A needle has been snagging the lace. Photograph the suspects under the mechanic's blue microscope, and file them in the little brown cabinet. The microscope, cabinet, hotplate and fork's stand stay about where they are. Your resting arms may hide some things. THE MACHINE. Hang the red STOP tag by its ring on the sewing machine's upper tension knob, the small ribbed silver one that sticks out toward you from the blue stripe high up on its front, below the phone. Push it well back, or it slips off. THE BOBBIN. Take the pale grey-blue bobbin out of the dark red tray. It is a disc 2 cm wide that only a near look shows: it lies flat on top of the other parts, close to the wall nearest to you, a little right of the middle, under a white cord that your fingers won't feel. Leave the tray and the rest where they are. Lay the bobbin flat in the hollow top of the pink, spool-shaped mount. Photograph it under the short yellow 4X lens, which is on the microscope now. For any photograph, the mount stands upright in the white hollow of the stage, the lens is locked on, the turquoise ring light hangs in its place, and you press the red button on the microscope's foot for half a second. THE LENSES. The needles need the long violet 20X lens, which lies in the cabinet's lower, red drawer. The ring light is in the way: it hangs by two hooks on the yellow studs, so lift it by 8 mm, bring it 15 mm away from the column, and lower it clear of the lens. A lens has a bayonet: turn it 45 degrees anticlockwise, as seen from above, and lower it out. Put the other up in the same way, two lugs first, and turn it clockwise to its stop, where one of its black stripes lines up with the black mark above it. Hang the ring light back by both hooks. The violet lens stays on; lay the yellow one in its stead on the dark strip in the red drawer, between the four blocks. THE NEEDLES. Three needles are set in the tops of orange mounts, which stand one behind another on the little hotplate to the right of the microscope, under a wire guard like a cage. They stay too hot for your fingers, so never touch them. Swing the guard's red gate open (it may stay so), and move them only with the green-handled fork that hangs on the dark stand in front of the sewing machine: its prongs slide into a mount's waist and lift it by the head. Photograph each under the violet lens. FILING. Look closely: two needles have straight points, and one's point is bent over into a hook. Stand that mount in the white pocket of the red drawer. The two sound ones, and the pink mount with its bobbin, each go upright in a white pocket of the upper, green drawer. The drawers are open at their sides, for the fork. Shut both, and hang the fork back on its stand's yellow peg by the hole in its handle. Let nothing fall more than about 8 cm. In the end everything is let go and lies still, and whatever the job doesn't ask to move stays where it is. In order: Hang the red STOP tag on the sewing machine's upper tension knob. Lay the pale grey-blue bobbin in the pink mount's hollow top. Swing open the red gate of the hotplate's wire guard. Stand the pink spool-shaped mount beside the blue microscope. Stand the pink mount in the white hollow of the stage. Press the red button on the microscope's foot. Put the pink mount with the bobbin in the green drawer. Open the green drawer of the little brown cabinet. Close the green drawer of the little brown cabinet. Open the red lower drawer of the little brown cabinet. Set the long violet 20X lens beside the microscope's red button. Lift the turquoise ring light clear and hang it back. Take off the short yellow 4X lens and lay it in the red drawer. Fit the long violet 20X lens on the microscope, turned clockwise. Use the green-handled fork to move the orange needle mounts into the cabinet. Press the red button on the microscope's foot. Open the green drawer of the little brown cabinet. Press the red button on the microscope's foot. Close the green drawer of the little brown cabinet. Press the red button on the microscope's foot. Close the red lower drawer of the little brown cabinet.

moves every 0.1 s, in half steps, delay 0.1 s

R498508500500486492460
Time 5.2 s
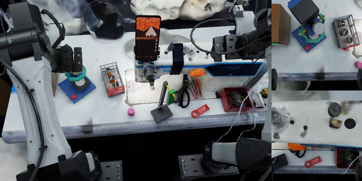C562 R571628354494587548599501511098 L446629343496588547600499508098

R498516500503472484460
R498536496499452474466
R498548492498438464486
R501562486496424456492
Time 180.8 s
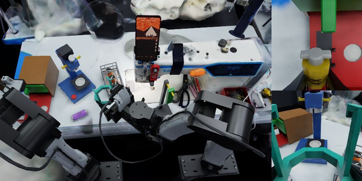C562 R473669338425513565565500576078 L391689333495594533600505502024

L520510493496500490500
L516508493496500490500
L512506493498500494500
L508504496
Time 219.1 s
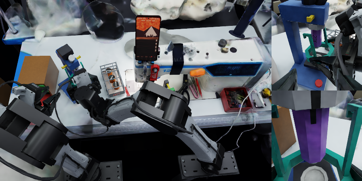C562 R443683363451524584586500551078 L427664338548525584587500451049

hold
hold
hold
R496478498510496508500
R492454496521490519500
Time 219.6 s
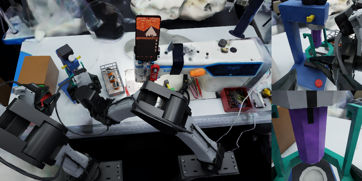C562 R443683363450524583586500551078 L427664338548525584587500451049

R494448494529486523500
R502452490531486526500
R508462490529486521500
R510466490529488519500
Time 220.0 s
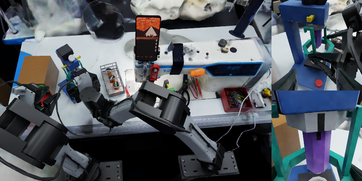C562 R442678362444510582583501556078 L427664338548525584587500451049

R510480494523490515500
R512494497518492509500
R510498496512494507500
R510496496508496504500
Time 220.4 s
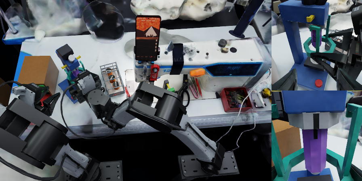C562 R443678362440500580580499560078 L427664338548525584587500451049

R506490496506498504500
R506492496
R502488494502494500500
R500482490500488498500
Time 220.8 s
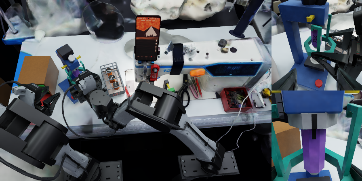C562 R443677362440498580580499560078 L427664338548525584587500451049

R500470492500484500500
R500452494500484500500
R504428498502488506500
R506412500504492510500
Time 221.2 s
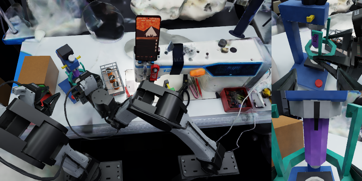C562 R443678362435501576576497565078 L427664338548525584587500451049

R506428498504494508500
R506454496502496506500
R504474496
R504480494
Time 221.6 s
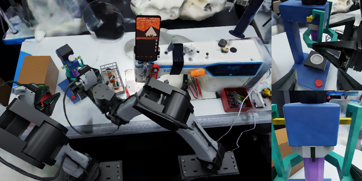C562 R443671362433497574574499567078 L427664338548525584587500451049

R504478496
R506478496
R504476498
R502476498
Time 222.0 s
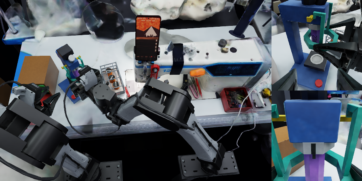C562 R444671362433498574574498567078 L427664338548525584587500451049

R502484500
R500496500
hold
R500504500
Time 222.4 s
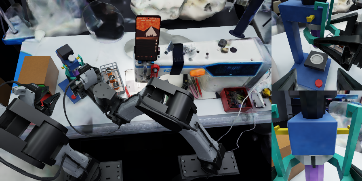C562 R444668362432496574574499568078 L427664338548525584587500451049

R500504500
hold
R500504500
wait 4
R498504502498500498500
R496504504496500496500
R496502504
R498498504
R498490504
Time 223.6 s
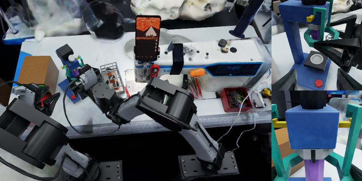C562 R444670362432499574574499568078 L427664338548525584587500451049

R498486504
R498484504
R496484502
R496484502
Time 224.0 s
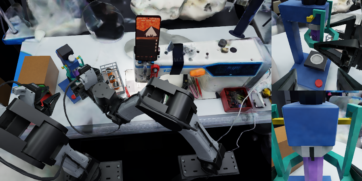C562 R444671362433500574574499567078 L427664338548525584587500451049

R496484502
R496486500
R498490500
R500494500
